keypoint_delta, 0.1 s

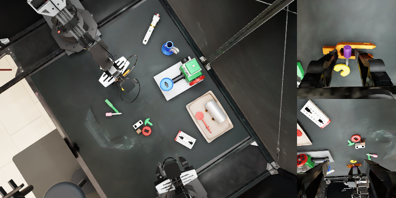R 76 863 -207, -22 82 52, -92 1 -40, 67. L -148 1037 149, 8 99 -8, 69 1 72, 33. Camera 1059, 0 100 4, 100 0 0

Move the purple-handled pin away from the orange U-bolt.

R500500500504500502496500498 L500499501475500477521500525
